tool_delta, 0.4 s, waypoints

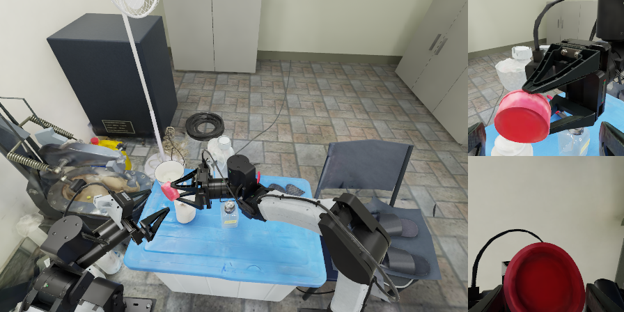R -144 540 382, -100 6 -3, 6 100 -5, 53. L -189 513 326, 67 2 74, 74 0 -67, 76. Camera 791, 1 72 69, 100 -2 0

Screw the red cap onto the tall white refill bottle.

R494481499505498496460 L499501501499501500501
